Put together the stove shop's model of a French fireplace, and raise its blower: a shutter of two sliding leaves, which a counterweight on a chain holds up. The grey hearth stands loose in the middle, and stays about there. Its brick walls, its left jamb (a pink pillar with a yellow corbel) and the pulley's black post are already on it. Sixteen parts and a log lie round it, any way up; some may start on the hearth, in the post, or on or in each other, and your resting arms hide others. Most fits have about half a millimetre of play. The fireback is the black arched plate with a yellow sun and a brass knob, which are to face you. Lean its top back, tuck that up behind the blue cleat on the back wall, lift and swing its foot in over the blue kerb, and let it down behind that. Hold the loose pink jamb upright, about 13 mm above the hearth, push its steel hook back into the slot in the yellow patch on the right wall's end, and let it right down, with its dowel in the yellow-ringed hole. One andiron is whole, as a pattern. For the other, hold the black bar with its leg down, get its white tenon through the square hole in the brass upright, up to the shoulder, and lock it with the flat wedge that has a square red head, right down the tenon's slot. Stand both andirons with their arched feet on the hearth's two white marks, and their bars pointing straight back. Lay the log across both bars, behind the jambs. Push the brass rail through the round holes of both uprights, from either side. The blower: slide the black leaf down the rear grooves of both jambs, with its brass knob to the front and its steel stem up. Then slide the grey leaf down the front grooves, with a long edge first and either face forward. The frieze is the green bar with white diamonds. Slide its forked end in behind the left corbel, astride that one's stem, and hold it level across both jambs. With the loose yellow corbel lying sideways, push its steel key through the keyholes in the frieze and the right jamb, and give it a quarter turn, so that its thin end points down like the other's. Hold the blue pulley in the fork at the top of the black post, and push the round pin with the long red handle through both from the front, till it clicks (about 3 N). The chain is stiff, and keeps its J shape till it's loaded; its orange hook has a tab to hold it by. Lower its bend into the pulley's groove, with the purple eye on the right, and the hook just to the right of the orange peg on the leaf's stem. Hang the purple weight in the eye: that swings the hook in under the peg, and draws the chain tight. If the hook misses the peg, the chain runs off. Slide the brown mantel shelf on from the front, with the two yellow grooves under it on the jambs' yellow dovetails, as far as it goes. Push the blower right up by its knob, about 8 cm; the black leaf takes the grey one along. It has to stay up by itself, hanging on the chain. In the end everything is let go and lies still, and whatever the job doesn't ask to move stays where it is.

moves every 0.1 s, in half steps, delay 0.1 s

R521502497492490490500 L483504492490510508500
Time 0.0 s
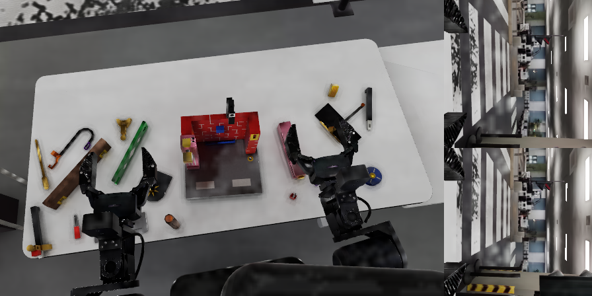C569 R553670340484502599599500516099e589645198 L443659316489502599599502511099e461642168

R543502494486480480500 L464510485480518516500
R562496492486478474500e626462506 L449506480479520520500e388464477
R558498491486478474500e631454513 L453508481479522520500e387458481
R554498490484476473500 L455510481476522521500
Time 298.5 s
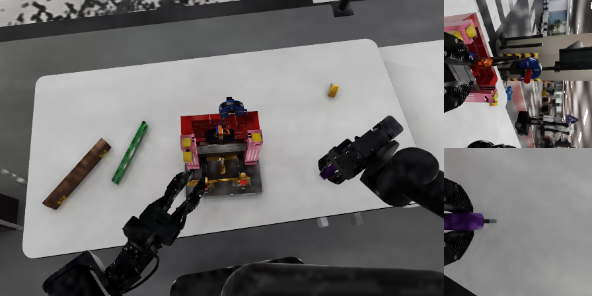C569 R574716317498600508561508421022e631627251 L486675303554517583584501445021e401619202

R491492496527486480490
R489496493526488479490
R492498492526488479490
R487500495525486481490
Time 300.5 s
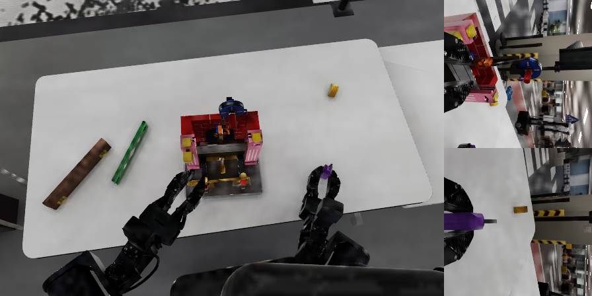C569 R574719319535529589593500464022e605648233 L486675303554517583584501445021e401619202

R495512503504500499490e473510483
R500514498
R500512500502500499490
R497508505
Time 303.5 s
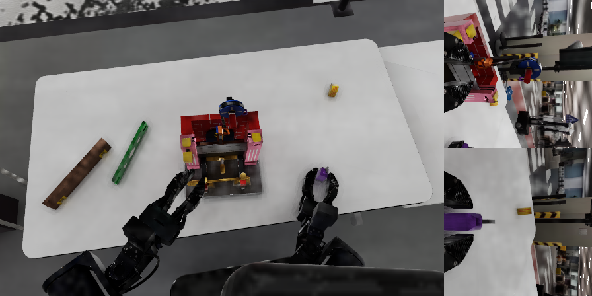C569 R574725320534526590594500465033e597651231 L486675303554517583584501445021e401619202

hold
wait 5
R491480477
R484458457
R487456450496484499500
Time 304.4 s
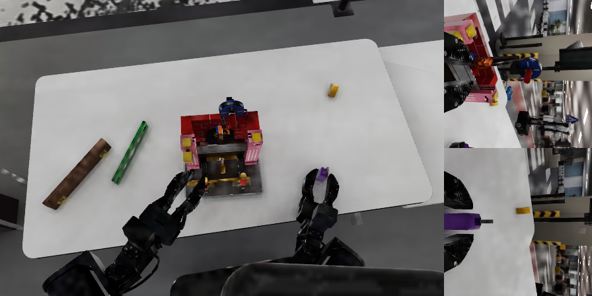C569 R573722317535526590593500464034e600650230 L486675303554517583584501445021e401619202

R499460454494470499500
R513470464493464496500e598448478
R509476471492462498500e586448486
R515484479495466497500
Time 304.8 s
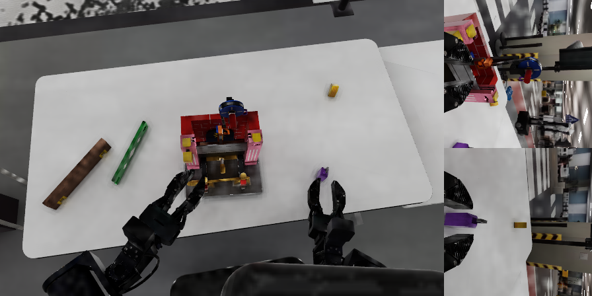C569 R572715310515529595599498485034e617642227 L486675303554517583584501445021e401619202

R516488485495466497500
R512494486492464498505
R513496491493464496505
R512500495495466497505
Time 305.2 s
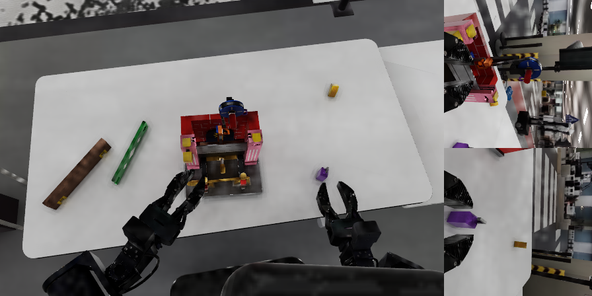C569 R575713307491533594599496511036e630632229 L486675303554517583584501445021e401619202

R511502498495466497500
R512504503495464497500
R513504505495464497500
R515504508495466495500
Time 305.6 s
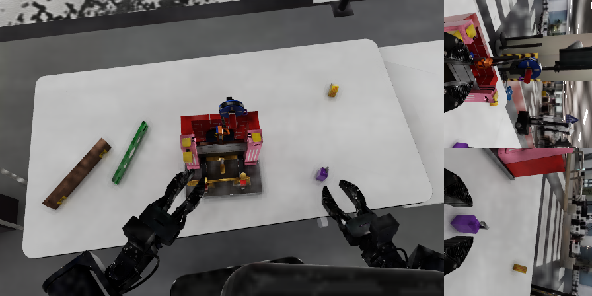C569 R576713307467537587593495537039e637624234 L486675303554517583584501445021e401619202

R514504510495466495500
R514504512495466497500
R513504513495466497500
R511504515495466495505
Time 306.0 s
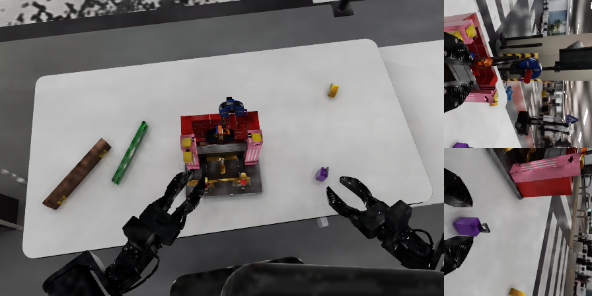C569 R577714308447542574580496560039e641618239 L486675303554517583584501445021e401619202

R512504517495466495505
R510504519495466495500
R509504523497466495500
R506500526497468495500
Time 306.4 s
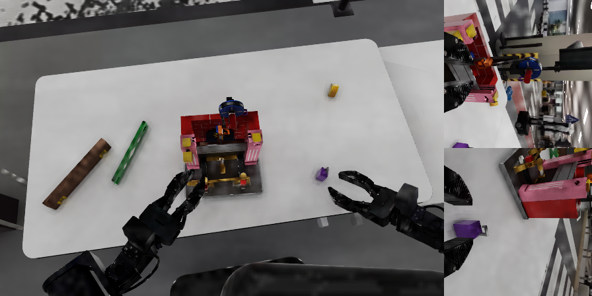C569 R578715310431546555561497579044e641615244 L486675303554517583584501445021e401619202

R504500526497474495500
R501498523499480498500
R500498518498482500500
R498498518499482498500
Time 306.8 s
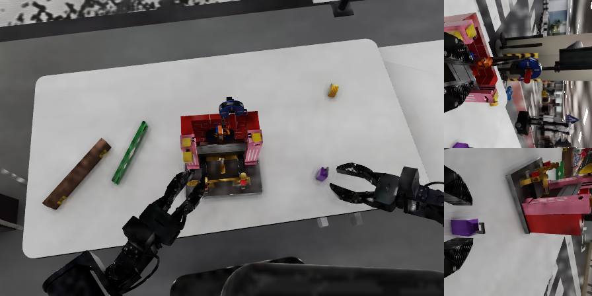C569 R578716313422549540545499589044e640616248 L486675303554517583584501445021e401619202

R497498522499482498500
R496498516499486498500
R501500513
R501500504
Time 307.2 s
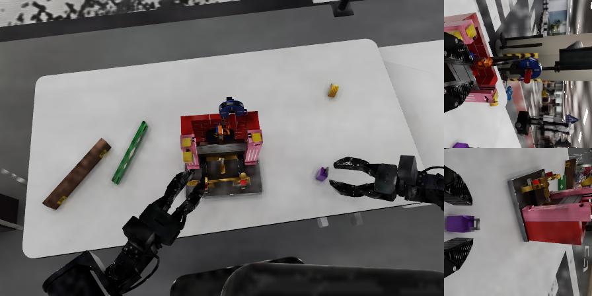C569 R577715316419550530535500594044e638618251 L486675303554517583584501445021e401619202

hold
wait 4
R493514504
R488526507500502502500
R484528506
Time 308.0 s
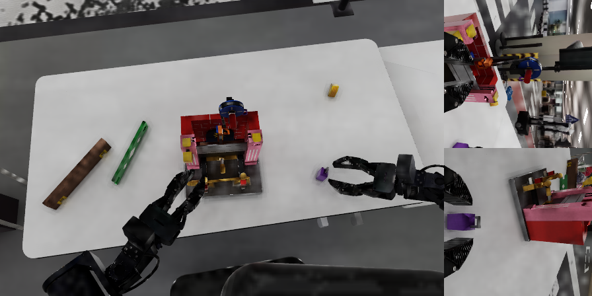C569 R576717317419550530535500594044e637619251 L486675303554517583584501445021e401619202

R490522506500504500500
R492516508
R495512503
R493510502
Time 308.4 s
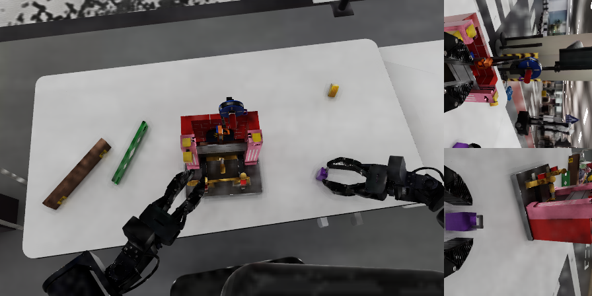C569 R574721318419550532536500593044e634624252 L486675303554517583584501445021e401619202

R493512502
R491512504
R491512504
R495508503
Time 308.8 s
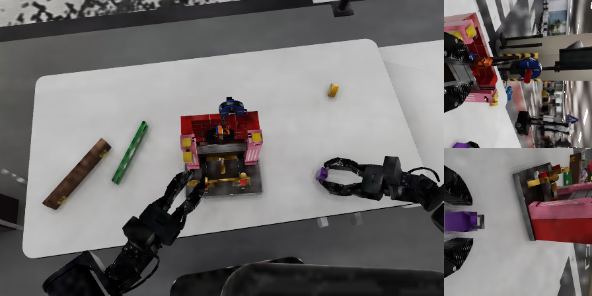C569 R573724318419550532537500593044e632626252 L486675303554517583584501445021e401619202

R498502501500500502460
R500500500500500500460
R500498502502500500466
R500498500500500500476
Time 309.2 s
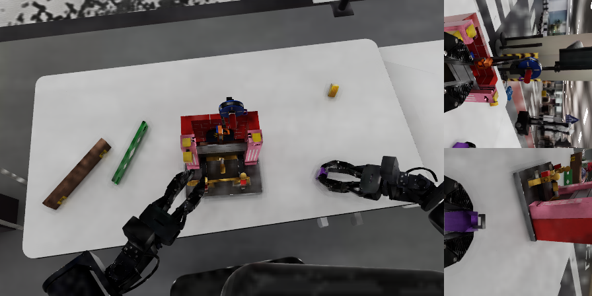C569 R572725319419550532537500593026e631627252 L486675303554517583584501445021e401619202

R500498500500500500475
R500498500500500502475
hold
hold
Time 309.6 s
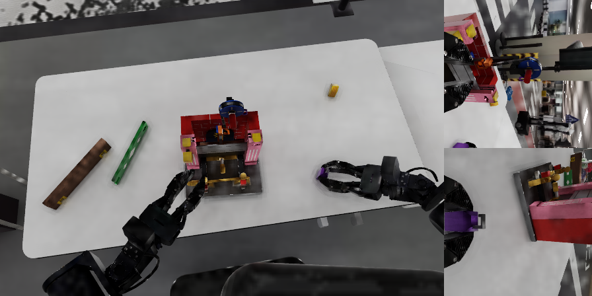C569 R572725318419550531536500593026e631627252 L486675303554517583584501445021e401619202

hold
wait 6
R498482500
R498464500
R488440507500500498490
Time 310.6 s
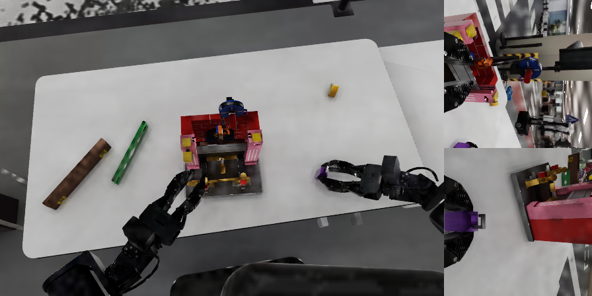C569 R572722319419549532537500593026e632625252 L486675303554517583584501445021e401619202

R474428512501498496490
R445422522501492494490
R430428533502490492490
R422424543503488495490
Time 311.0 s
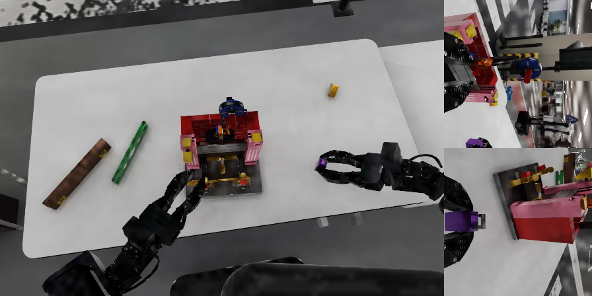C569 R566710322421553530535499594026e640613254 L486675303554517583584501445021e401619202

R425424548504488493490
R428424551504486493490
R428422553504484493490
R429424557504484493490
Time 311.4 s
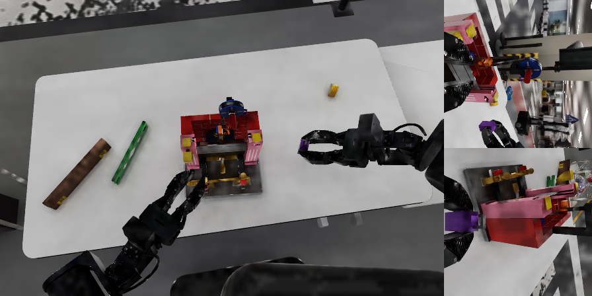C569 R551696331421557523526497596026e640608260 L486675303554517583584501445021e401619202

R425424554503482495490
R424426552503480495490
R422428549503478495490
R427438540500482498490
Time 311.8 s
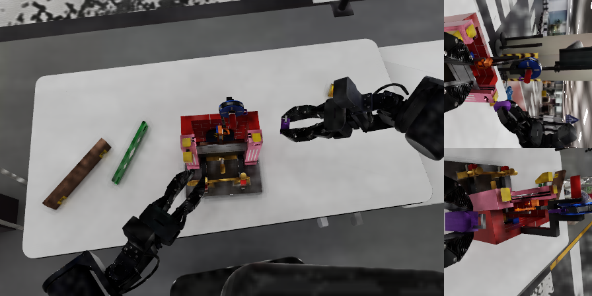C569 R536683339422561512512497599026e634610269 L486675303554517583584501445021e401619202

R434454534500486500490e452522544
R442468525499486498490e451522540
R442472519498488500490
R448476518500490500490
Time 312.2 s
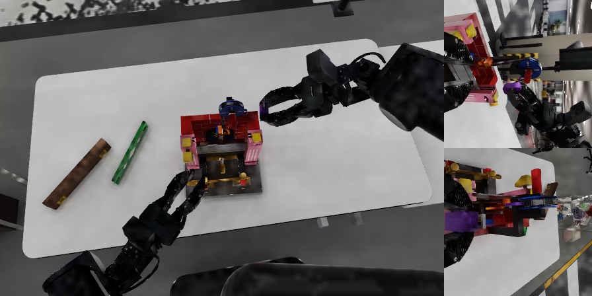C569 R522674344421562501500498600026e624614278 L486675303554517583584501445021e401619202

R458484512498490500490
R468490507498492500490
R478494507498494500490
R488504499
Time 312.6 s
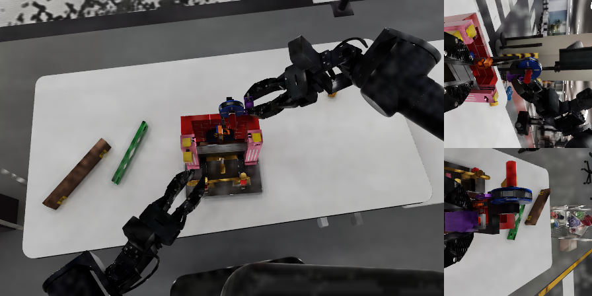C569 R514671346421561495493500600026e617615284 L486675303554517583584501445021e401619202

R494510492
R495512488
R497514487500498498490
R498514489
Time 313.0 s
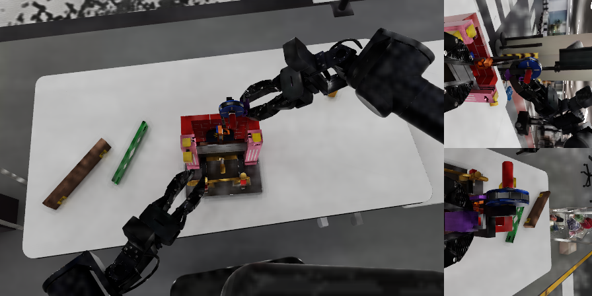C569 R512672345421561494492500600026e616615284 L486675303554517583584501445021e401619202

R497512489
R497510489500498500490
R498506493
R500504498
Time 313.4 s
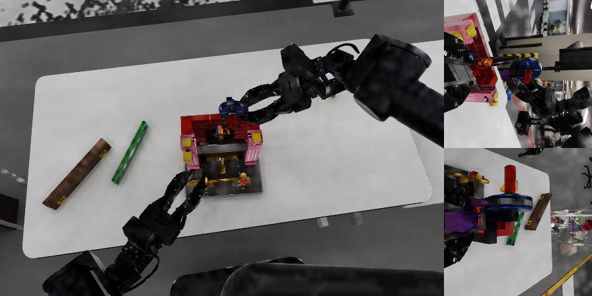C569 R511673343421561493491500600026e616616284 L486675303554517583584501445021e401619202

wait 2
R501502494
R501502488
R502504490
R503504497
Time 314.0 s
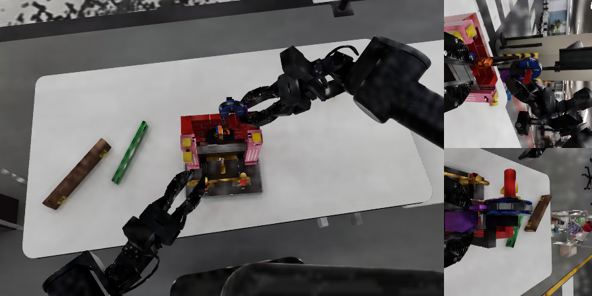C569 R511674341421561493491500600026e617616283 L486675303554517583584501445021e401619202

R503502497
R503500495
R504500493
R503502495
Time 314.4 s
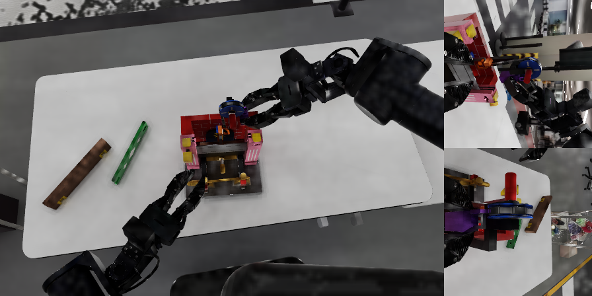C569 R511674340421561493491500600026e617616283 L486675303554517583584501445021e401619202

R503502495
R502500492
R502500492
R502500490
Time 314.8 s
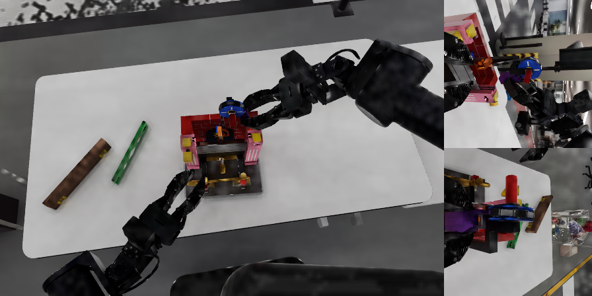C569 R512674340421561494491499600026e618616282 L486675303554517583584501445021e401619202

R500500500
R500500500500500500490
hold
hold
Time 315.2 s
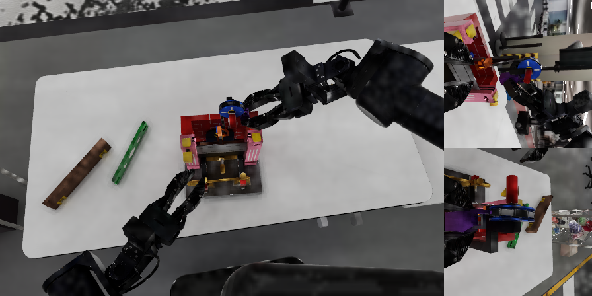C569 R512674340421561494491499600026e618616282 L486675303554517583584501445021e401619202

hold
hold
R501500504
R500500510500500502490
R499500512
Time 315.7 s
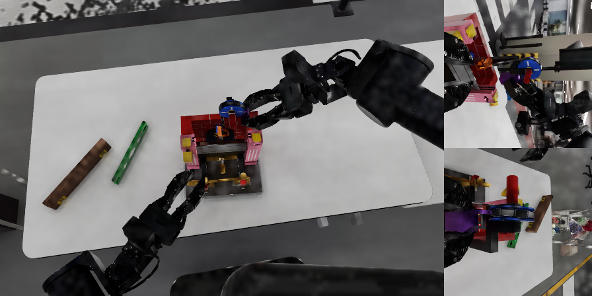C569 R512674340421561494491499600026e618616282 L486675303554517583584501445021e401619202

R498498510
R497498505
R497498503
hold
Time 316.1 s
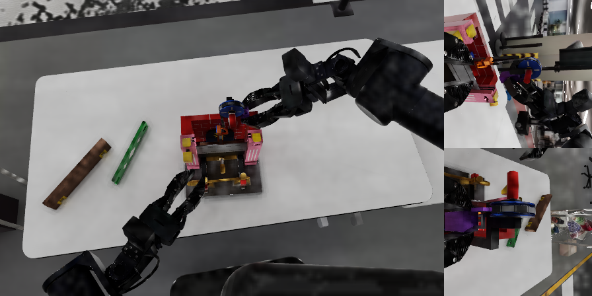C569 R512674341421561494492500600026e618616283 L486675303554517583584501445021e401619202

hold
hold
hold
R496498501499498504490
R494498501499500506490
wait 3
